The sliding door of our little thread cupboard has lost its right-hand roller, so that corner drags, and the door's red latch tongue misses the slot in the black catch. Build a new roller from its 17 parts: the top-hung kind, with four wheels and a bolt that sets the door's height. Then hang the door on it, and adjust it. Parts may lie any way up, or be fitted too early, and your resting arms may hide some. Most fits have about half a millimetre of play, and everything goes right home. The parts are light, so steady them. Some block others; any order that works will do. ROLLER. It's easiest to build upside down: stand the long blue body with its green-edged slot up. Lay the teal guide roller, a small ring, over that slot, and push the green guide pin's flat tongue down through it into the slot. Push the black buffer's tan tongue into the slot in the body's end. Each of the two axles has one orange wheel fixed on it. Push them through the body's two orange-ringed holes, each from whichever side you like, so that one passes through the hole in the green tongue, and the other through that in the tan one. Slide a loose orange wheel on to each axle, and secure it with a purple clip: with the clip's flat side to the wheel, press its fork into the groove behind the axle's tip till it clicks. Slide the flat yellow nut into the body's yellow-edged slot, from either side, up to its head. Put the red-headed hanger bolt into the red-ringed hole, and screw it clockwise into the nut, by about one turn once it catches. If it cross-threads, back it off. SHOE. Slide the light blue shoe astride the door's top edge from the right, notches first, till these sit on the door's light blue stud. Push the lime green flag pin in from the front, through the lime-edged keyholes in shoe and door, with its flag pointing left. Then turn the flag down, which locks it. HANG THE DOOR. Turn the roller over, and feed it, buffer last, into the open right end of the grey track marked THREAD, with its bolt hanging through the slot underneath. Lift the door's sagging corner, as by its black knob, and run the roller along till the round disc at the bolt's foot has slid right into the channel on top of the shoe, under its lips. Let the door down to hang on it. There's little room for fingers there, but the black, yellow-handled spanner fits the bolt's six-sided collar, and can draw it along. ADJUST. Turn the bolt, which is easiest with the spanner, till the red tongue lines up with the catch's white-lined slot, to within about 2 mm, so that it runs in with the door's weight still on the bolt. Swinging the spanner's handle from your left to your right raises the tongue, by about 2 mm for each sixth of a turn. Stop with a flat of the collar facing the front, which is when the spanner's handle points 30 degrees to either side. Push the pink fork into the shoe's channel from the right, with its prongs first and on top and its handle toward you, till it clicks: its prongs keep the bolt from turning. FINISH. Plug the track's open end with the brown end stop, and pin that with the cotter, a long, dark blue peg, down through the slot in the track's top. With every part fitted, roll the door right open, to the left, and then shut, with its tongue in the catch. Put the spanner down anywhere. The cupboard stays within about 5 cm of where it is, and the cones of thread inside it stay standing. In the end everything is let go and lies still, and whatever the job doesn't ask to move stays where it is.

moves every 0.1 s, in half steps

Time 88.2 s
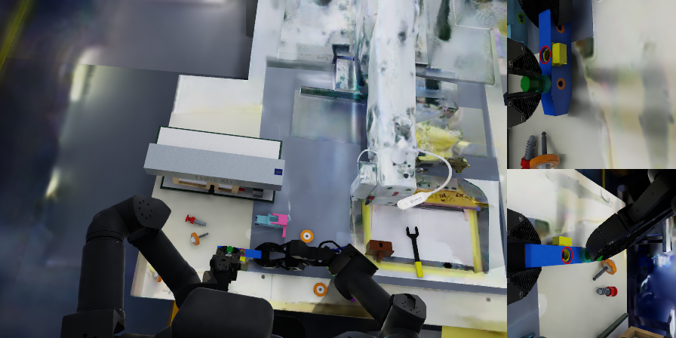C569 R504854311412546511512500599026e588768250 L484844313506585552401499514019e427736309

L499510498
Le481514493
Le479510493
hold
hold
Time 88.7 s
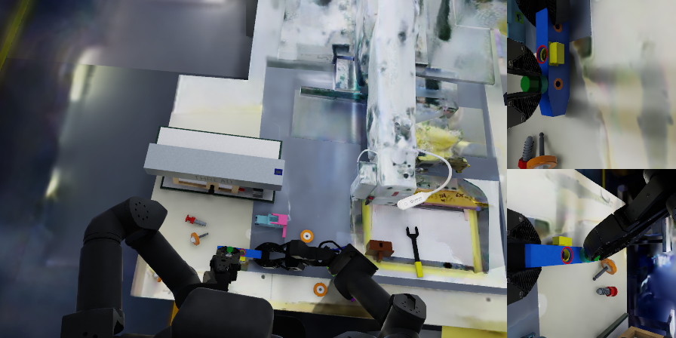C569 R504854311412546511512500599026e588768250 L484845313506585552401499514019e424738308

hold
L500500500500500500514
L500500500498500501507
hold
hold
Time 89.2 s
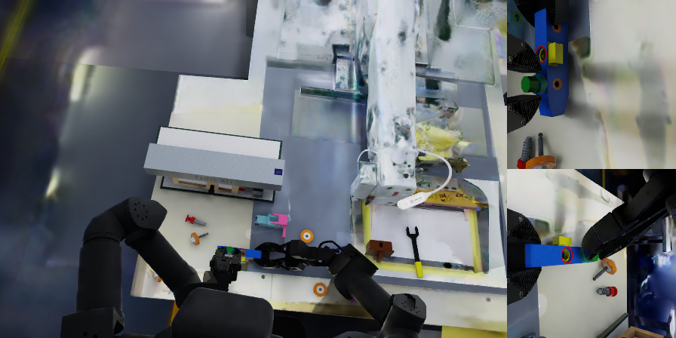C569 R504854311412546511512500599026e588768250 L484845312506586551401499514027e424737308

hold
hold
L492474488499506502500
L482448472495512504500
L446468495479538514500
L418500526467560522500
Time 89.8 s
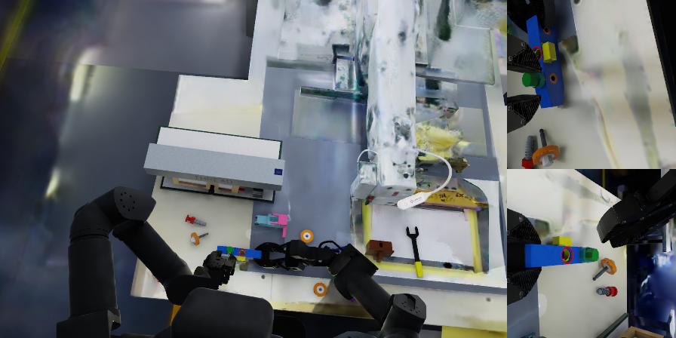C569 R504854311412546511512500599026e588768250 L478841308511592538406496535026e419726311

L398504558468562526500e454360507
L398506558470564525500e495388504
L396508559468564526500
L396510559468566528500
L419508550479548521500
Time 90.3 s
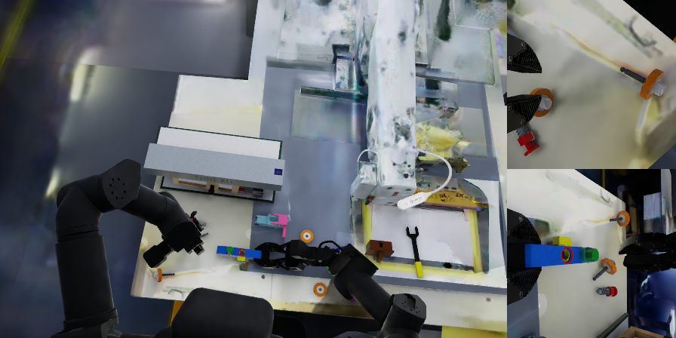C569 R504854311412546511512500599026e588768250 L455844319504600503442499581026e420703312

L442506537486532516500e511506503
L471504515492516509500e494512500
L496502507
hold
hold
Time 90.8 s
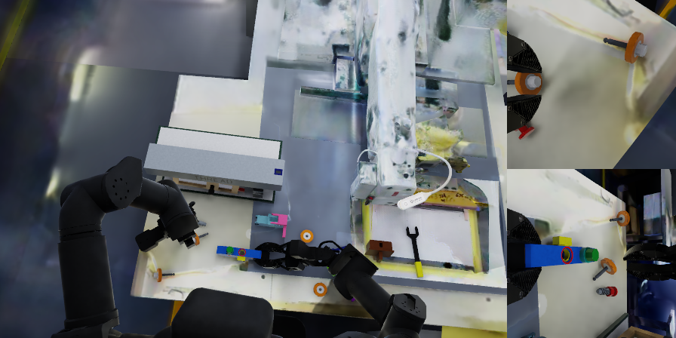C569 R504854311412546511512500599026e588768250 L449844322498600499451500587026e422704313

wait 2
L505518496500500500506
L509530495500498500506
L507524496499500502505
L504520499e487530499
L502520501e479532498
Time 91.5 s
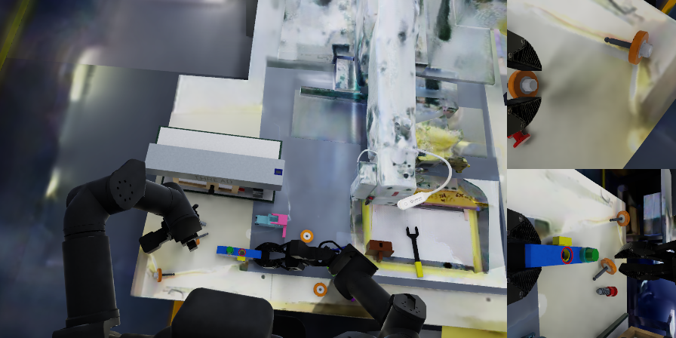C569 R504854311412546511512500599026e588768250 L450849321497600498451500587032e422709313

L502520499
L502510501
L501510502
L501514502
L500516500e487522498
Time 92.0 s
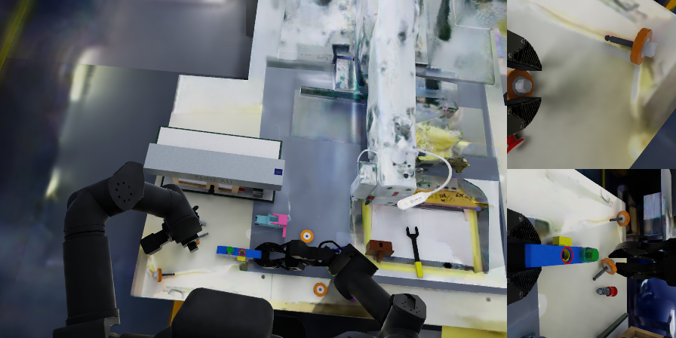C569 R504854311412546511512500599026e588768250 L450853321497600498451501587032e421713313

L501516502e484524496
L500510500
L502504501
hold
hold
hold
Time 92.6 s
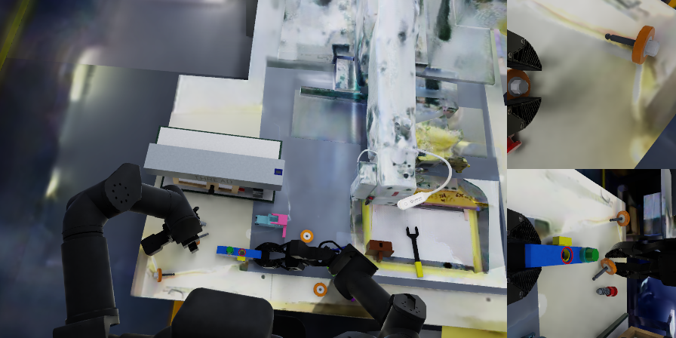C569 R504854311412546511512500599026e588768250 L451855321498600498450501587032e419716312

L499500502502500499468
L499500502502500499468
L500500500500500500477
L500500500500500500485
L500500500500500500485
L502500499500500500485
L504468493499496498490
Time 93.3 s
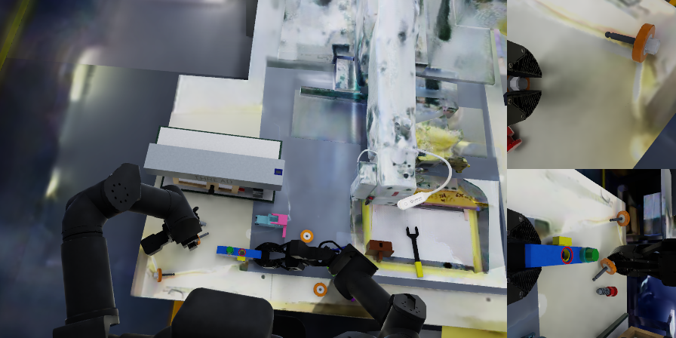C569 R504854311412546511512500599026e588768250 L450854321498600498450500587015e417716312

L508436485500492494490
L530446446501472481490
L550474405501454468490
L560498375497444459490
L564506374496440457490
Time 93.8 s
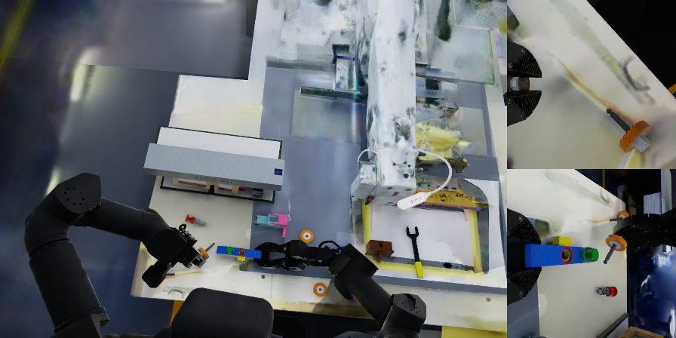C569 R504854311412546511512500599026e588768250 L461846304521598504425514565015e398718304

L570518395498438457490
L572526411496438457490
L572538438496436457490
L572546454496436457490
L551538483498454470490
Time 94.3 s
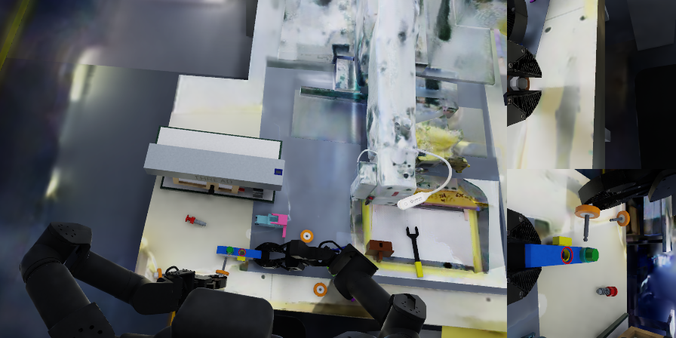C569 R504854311412546511512500599026e588768250 L479854290549584524413545519015e387743289

L535526505497474482490
L518510518500488492490
L507504509
hold
hold
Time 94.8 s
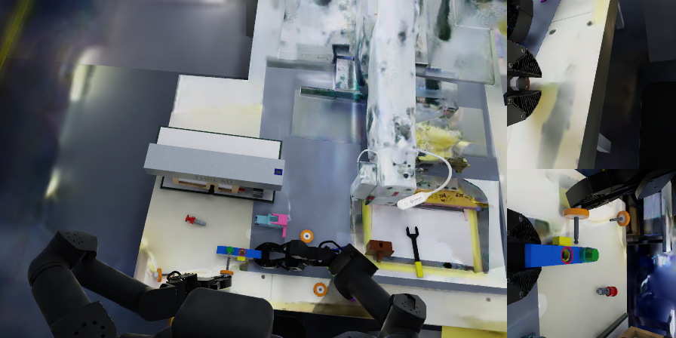C569 R504854311412546511512500599026e588768250 L482856291551581527414550512015e388749287

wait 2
L503502503503500495505
L502504506506502492500
L498504509505502496500
L497502511
L499500513
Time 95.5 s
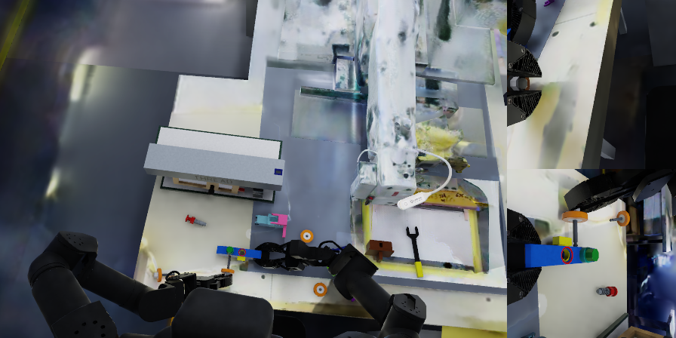C569 R504854311412546511512500599026e588768250 L483856293554579529416553514016e388749286

L501500516
L499498513
L500498515
L501498518
L501498518
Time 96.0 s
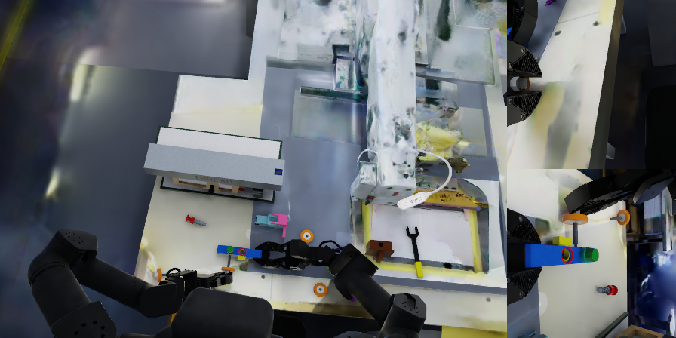C569 R505854311412546511512500599026e588768250 L483856294555579528416553513016e388749287

L500498515
L498498509
L498498509
L500498508
L500498508
L500498506
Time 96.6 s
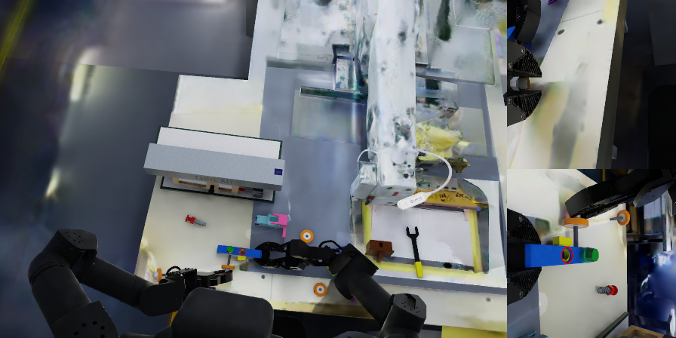C569 R505854311412546511512500599026e588768250 L483856296554579529416553514016e389748287

hold
hold
hold
L502500506
L502500514
L502500520
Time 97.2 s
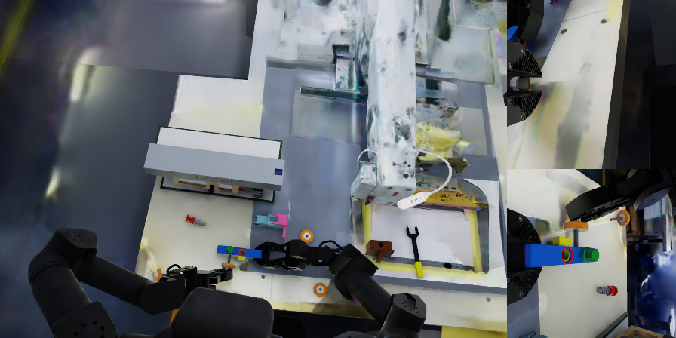C569 R505854311412546511512500599026e588768250 L483856297554579529416553513016e389748288

L504500520
L504500520
L504498522
L504498522
L504498522
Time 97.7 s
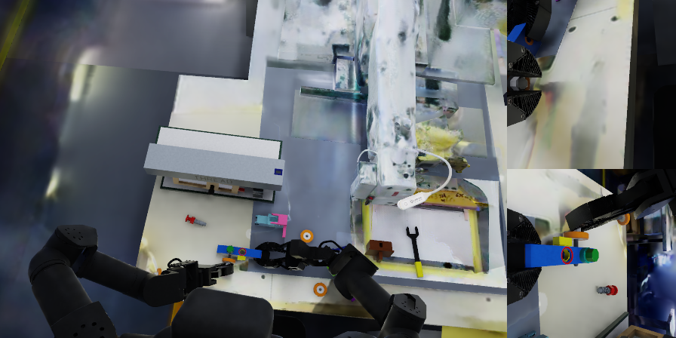C569 R505854311412546511512500599026e588768250 L484856302554579529416553513016e389747289

L502500516
L502500516
L503500518
L502500516
L503500510
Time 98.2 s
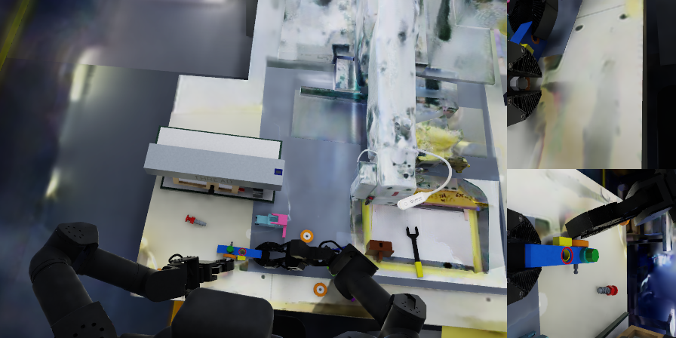C569 R505854311412546511512500599026e588768250 L484856304554579529416553514016e390746290

L501500504
L500498500
L499498496
L501500498
L499500498
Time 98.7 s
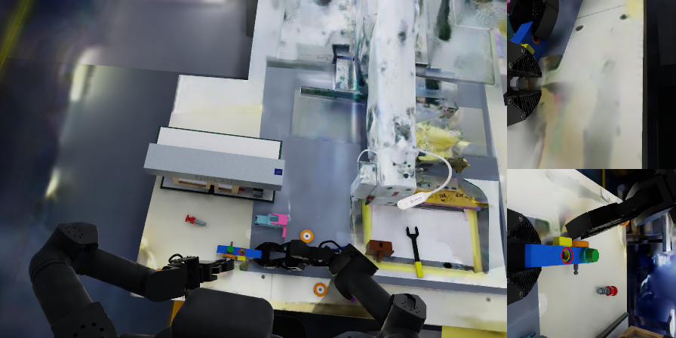C569 R504854311412546511512500599026e588768250 L484856304554579529416553513016e390746290

hold
hold
R500500500500500500514 L500500500500500500514
R500500500500500500513 L500500500500500500507
R501500504500500500511
R500498508 L501502496
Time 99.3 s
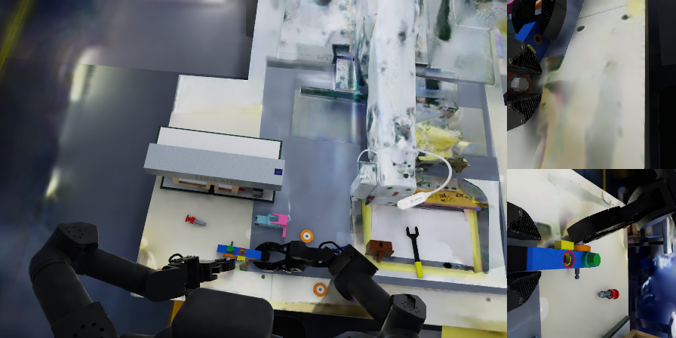C569 R504855310412547510511500599037e588768249 L484856305554579530416553514023e390746290

R500496508 L499502496
R500496506
R500498506
R501498504
R521488500 L478476488499504502500
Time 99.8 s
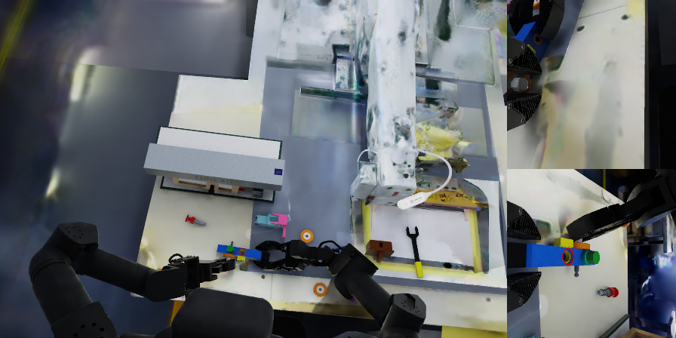C569 R505854311412546510511500599038e589767249 L484855304554579529416553514023e389745290

R541478497 L457452479499508504500
R545470496499500490500 L426458480500534521500
R527462494499500482500 L408478483500558537500
R481452499497500468500 L397482503504566543500
R449454502496498455500 L399482502504568543500
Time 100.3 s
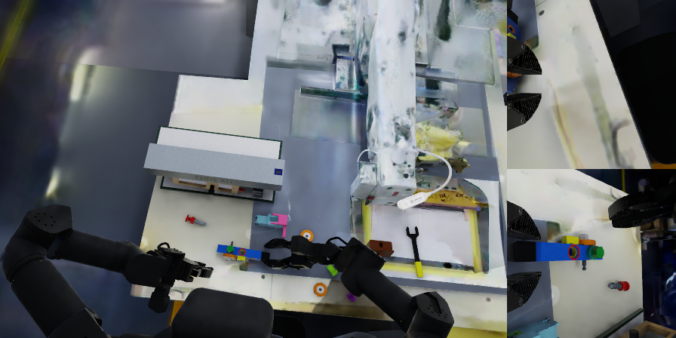C569 R510848311423562510514501599038e599758248 L463849298540591508419532549023e383726294

R437452499499496467500 L399484498504570543500
R452460501500496479500 L399484498501568541500
R482488497499498488500 L399486496502568543500
R489494499 L399488496502570543500
L400486491500570544500
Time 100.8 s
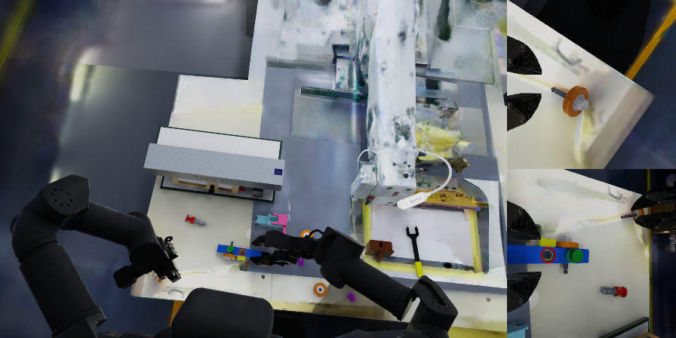C569 R502842312431572509512499599038e600755252 L438846296503600495457506590023e395710304

R501504498 L399486487500568544500
L424490490501552531500
L448494492500536521500
L472496498499516511500
L491498498499504504500
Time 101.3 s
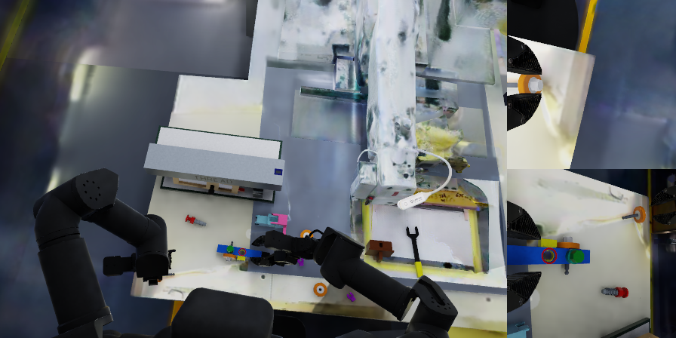C569 R502842311432572509512500599038e600755252 L424844294481598497488501599023e407707309

hold
hold
hold
hold
R500500500500500500470 L498516501502502499510
R500500500500500500470 L496530499502502499510
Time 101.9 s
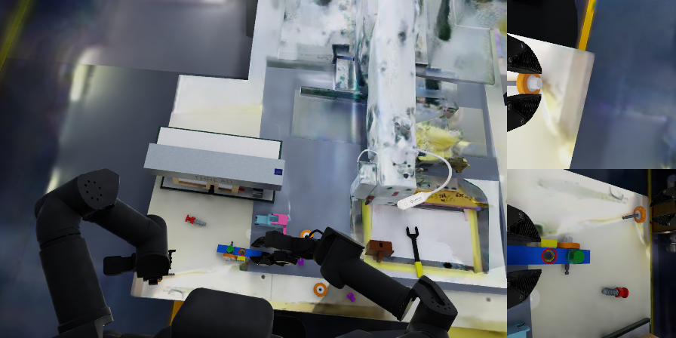C569 R502842311432573509512500599025e600755252 L424845294481598498489500599027e408708310

R500500500500500500477 L495528495500500500508
R500500500500500500492 L495524497
L498522501
L497520497
L497512497
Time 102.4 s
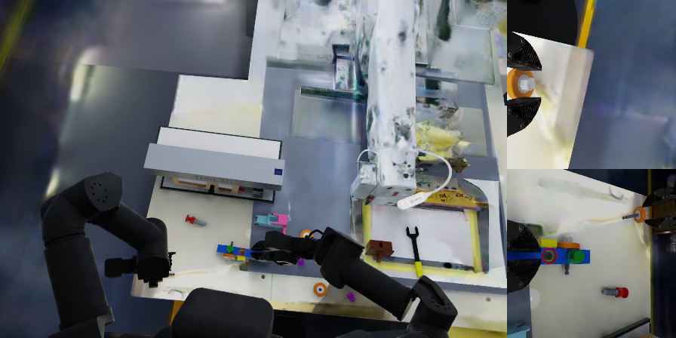C569 R502842311432573509512500599008e600755252 L423851294480598498488500599032e409712310

L498510499
L498514499
L497516497
L497516497
L499512498
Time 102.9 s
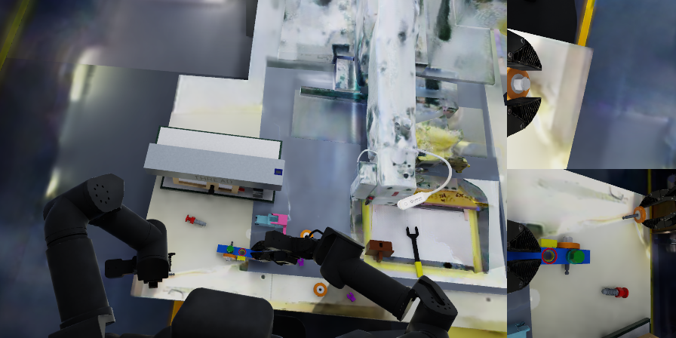C569 R502842311432573509512500599008e600755252 L422854294480598498488499599032e409715310

L499506498e491510496
Le491506496
hold
hold
hold
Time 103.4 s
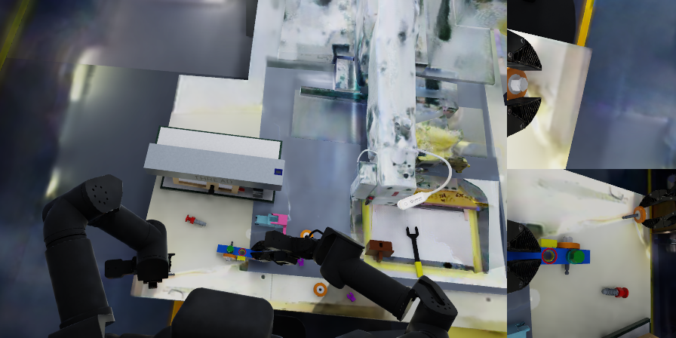C569 R502842311432573509512500599008e600755252 L422854294480598498489500599032e408716309

L502500499499500498468
L502500499500500500468
L500500500500500500476
L500500500500500500485
L500500500500500500485
L500500500500500500485
R500512500500504500500 L506470498499498498490
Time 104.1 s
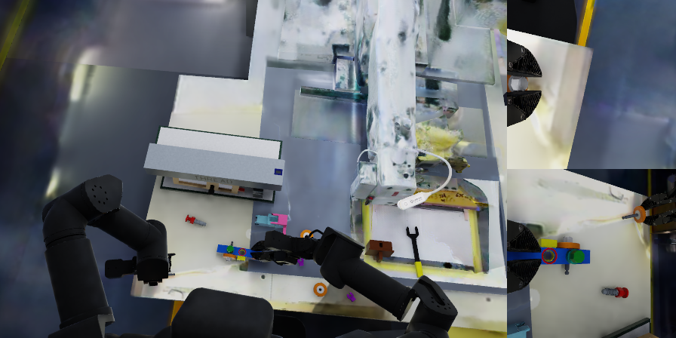C569 R502843312432573509513499599008e600755252 L422853293481598498488500599016e407716309

R498526501500506500500 L512440499499494498490
R499530496 L557456496498472486490
R499524496 L603488496497452474490
R501520498 L623508492496442470490
R501518496 L624514489496440470490
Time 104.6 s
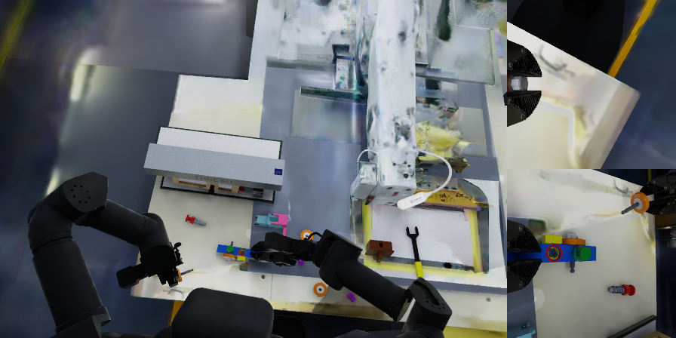C569 R502847312432572511515499599008e598757252 L442848291500600491456508589016e401714307

R503516495 L625516487494440471490
R506516492 L623518486494442471490
R508514491 L623518486494442471490
R508514491 L622518482494440471490
R508514491 L622516482493440469490
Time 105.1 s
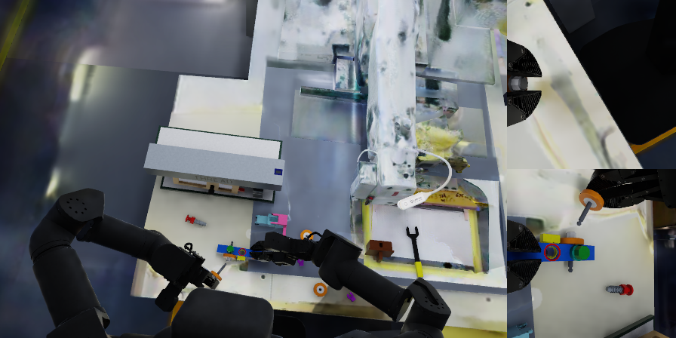C569 R502847312431571511515499599008e598757252 L474852289531595495421529554016e397730302

R508514491 L621516478491440469490
R508514491 L620516476492442471490
R508514491 L622518475492442471490
R508514491 L583512493493462481490
R508514491 L545508512495482491490
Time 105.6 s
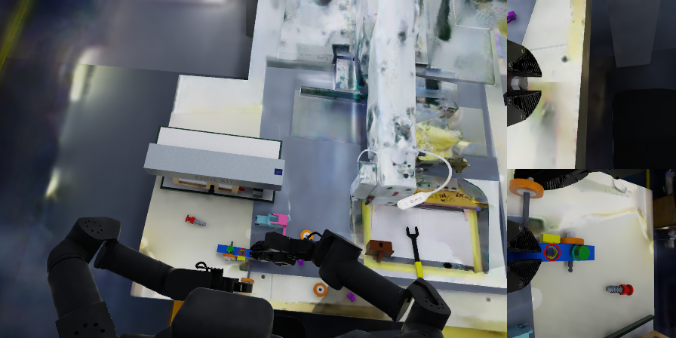C569 R502847312431571511514499599008e598757252 L498855285550586507414548517016e400749294

R508514491 L520502526501492496490
R508514491 L509500510
R508514491
R508514491
R508514491
R508514491
R508514491
R508514491
R508514491
R508514491
R508514491
R508514491
R508514491
R508514491 L501500502500502500505
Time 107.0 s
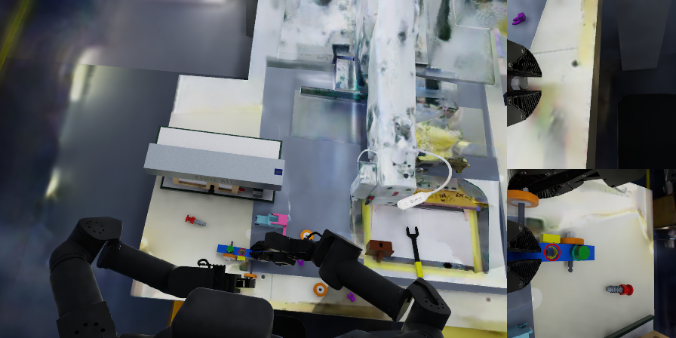C569 R502847312431571511514499599008e598757252 L501856289551585509414550514016e401750294

R508514491 L501502504502502501500
R508514491 L502502506
R508514491 L502504506504502501500
R508514491 L498504509
R508514491 L499502511
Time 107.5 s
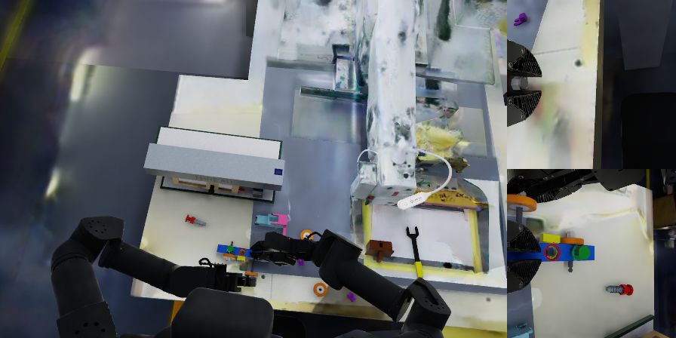C569 R502847312431571511514499599008e598757252 L502856290551585511414549516016e402750295

R508514491 L499502513
R508514491 L502500516
R508514491 L501498518
R508514491 L501498518
R508514491 L501498516
